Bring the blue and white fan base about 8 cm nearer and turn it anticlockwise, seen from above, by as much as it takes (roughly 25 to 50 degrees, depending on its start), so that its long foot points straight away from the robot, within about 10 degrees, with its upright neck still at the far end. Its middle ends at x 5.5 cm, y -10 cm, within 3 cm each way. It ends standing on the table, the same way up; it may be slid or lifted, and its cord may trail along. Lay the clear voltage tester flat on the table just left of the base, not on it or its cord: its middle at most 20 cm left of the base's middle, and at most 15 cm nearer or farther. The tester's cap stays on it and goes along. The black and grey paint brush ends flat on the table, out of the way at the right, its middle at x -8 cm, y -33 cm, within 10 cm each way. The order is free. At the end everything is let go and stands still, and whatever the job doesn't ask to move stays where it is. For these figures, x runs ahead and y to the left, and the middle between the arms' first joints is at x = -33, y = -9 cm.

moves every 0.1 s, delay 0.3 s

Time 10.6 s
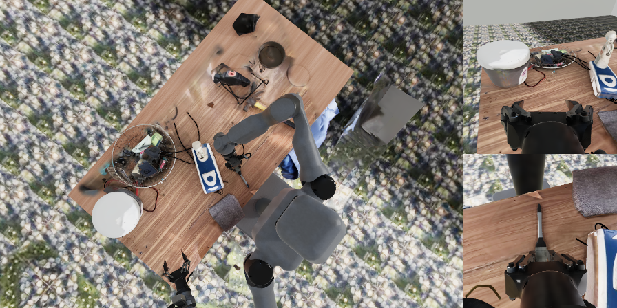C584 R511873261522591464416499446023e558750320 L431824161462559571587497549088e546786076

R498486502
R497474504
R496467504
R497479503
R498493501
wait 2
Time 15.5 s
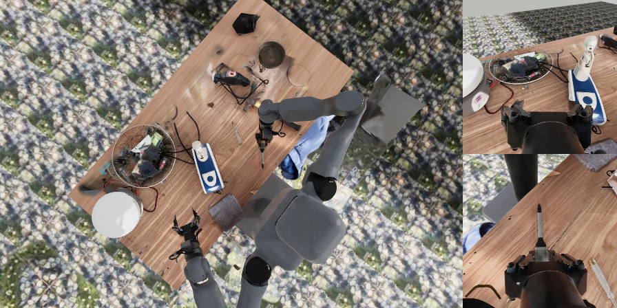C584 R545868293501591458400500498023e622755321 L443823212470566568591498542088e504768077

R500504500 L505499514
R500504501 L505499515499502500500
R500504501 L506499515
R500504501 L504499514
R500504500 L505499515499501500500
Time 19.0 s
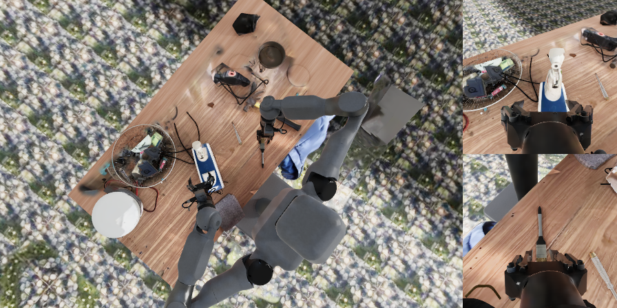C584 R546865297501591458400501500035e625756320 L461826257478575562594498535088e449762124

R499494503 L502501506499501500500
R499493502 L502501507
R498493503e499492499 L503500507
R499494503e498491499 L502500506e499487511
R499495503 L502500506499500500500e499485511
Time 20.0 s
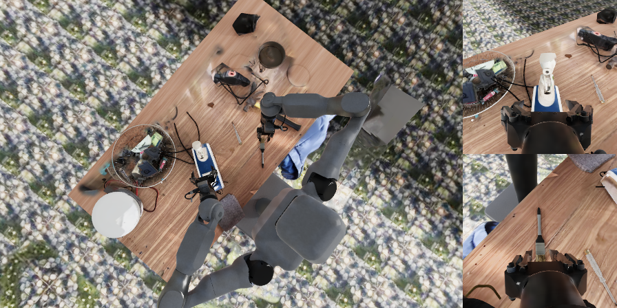C584 R546860299500591458400500500035e626753319 L464827264480577561594499533088e446753136

R499495502e498492499 L502501505499500499500e501488508
R499495502e498490499 L501500505
R499495503 L501500504
R499496502 L502501504
R500496502 L501501504499501500500
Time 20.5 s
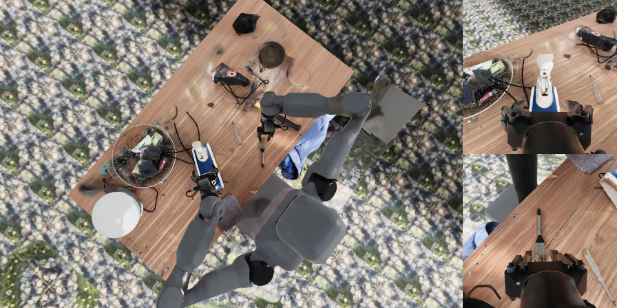C584 R546858299500591458400500500035e626752319 L465827267480577560594499533088e446751139

R500496501 L501501504e501491507
R500497500e498493499 L501500503e501492505
Re498493499
hold
hold
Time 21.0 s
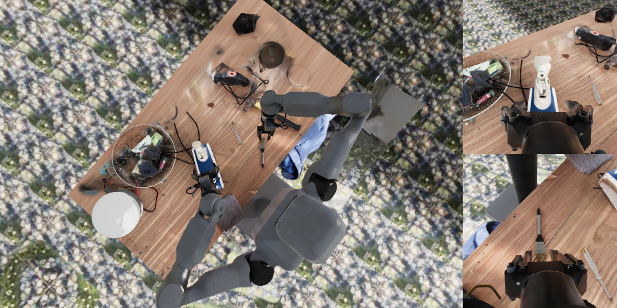C584 R546857300500591458400500500035e626750319 L466827269481578560595499532088e445749142

R499499500
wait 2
R496499501 L499505504
R493500502500499500500 L497509507
R492501503 L496512508
R496501502 L498508505
R497501502500499500500 L498509505
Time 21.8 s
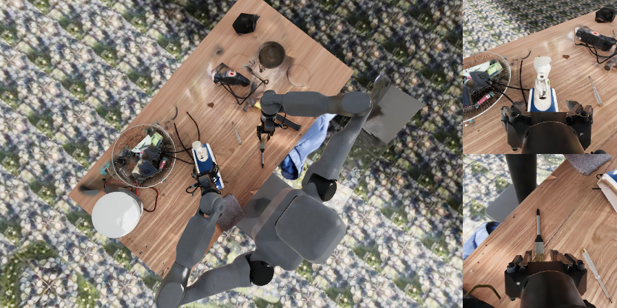C584 R545856300500591458400500499035e624748319 L466828270481578560595499532088e445748144

R495501502e486489502 L497511507
R493501503500499500500e484488502 L496513507
R496501504 L497510506
R495501503500499500500 L497510506e499499510
R493501503500498500500 L497512508e499500512
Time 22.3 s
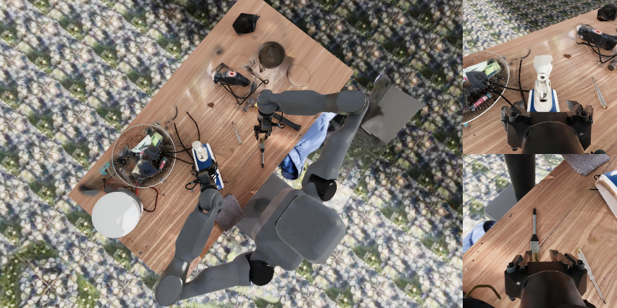C584 R542856301501591458400500497035e619745320 L464833274481578560595499532088e444750148

R492501504 L495512508
R494502503500499500500 L496510506
R493502503500498500500 L497510506
R491502503 L497512508
R490502504500498500500 L496513509
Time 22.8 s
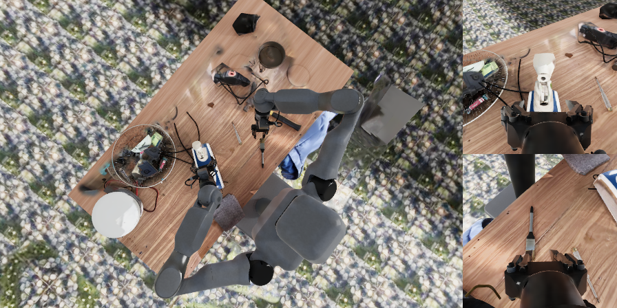C584 R539857302502591458400500495035e613742321 L463838277481578560595499532088e443751153

R493502503 L497510506500499500500
R491502504500498499500 L498508504500499500487
R488502504500498500500 L498508504500500500487
R490502504500498500500 L497507504500500500491
R491503504 L499504502500500500460
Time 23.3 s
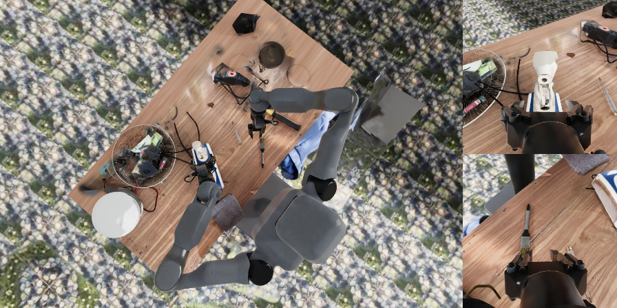C584 R535857304503591458400500491035e607741322 L461842281480578560594499533086e442753157

R488504505500498500500e486506504 L500501500500500500460
R490503504e490507504 L500501499500500500460
R491503504500497500500 L500501499500500501460
R489503505500497499500 L500501500500500501460
R490503504 L500501500500500500460
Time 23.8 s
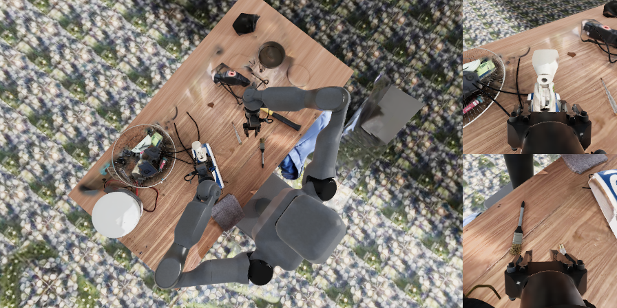C584 R529858305505591458401499488035e599741323 L461844282480577560594498533050e442754159

R491504504500498500500
R489504504500497500500e488509503
R490503504e492509503
R490504504500498500500 L501500498500496500490
R489505505500497500500 L503500497500492500490
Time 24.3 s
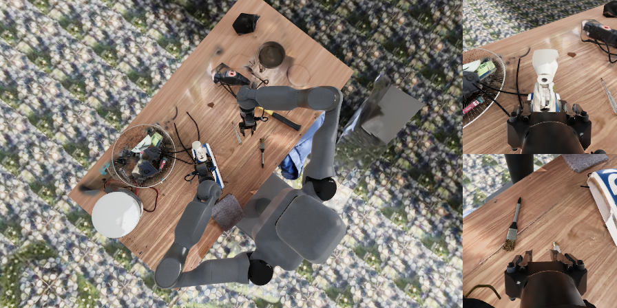C584 R524859307507590458401500483035e592742324 L461844282480577560594499533050e442754159

R491504504 L506500498499494500490
R491504504501499499500 L508500498499492500490
R490504504500498499500 L509499497500488499490
R491504503e492510502 L510499498500490499490
R493505505500499500500e495511503 L510499498500492500490
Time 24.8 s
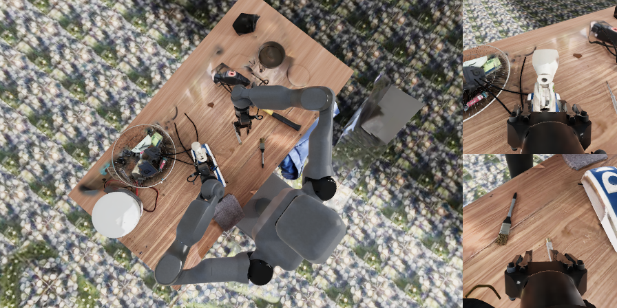C584 R519861309508591458402499479035e586745325 L460844281473577557590500543051e442754163

R492504503500498500500 L509499498501491500490
R492504504 L510499498501491499490
R494503502 L509499498500494499490
R496503503500499500500 L508499498500494500490
R495503502 L507499497500493500490
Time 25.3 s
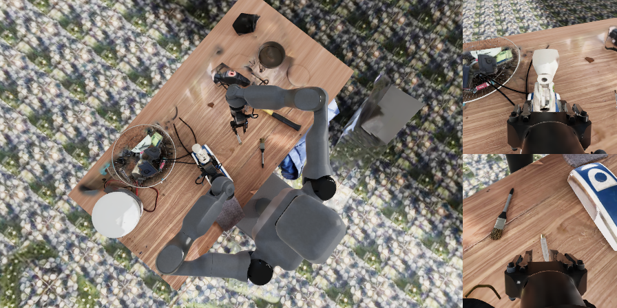C584 R514862310510590458403500476035e581747325 L463844279463577551580499560050e443755172

R494503502500499500500 L509499498500495500490
R495503502e497509502 L508499498500495500490e505489515
R496503502500499500500e498509502 L507499498500495499490e507485515
R497503502 L505499498500496500490
R499502501 L503500497500496501490
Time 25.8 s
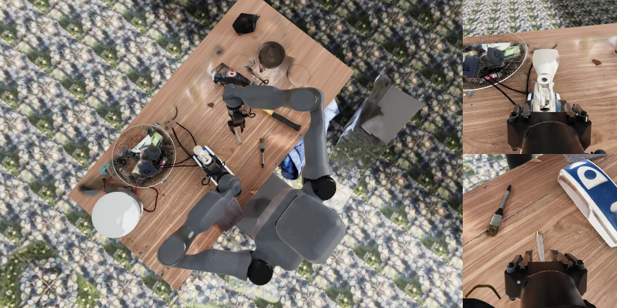C584 R511863311510590459403499474035e578749325 L466844278457577546572499569050e444756179

L504500497500496500490
L505500497500497500490e507485511
L505500497500497500490e508482512
L505500496499497500490
L505501496500496500490
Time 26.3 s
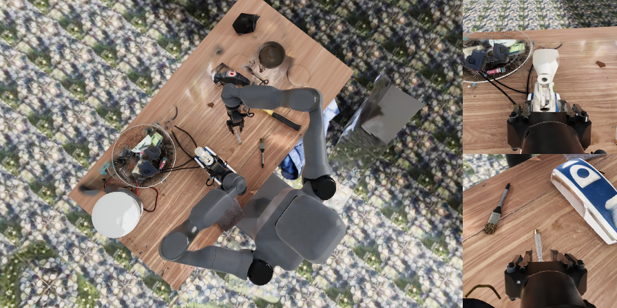C584 R510864311510590459404499474035e577750325 L468844276453577543567499575050e446752184

L505501496500496500490
L505501496499497500490e505493509
L504501497e504493506
Re501505501 L502501498
Re501505501
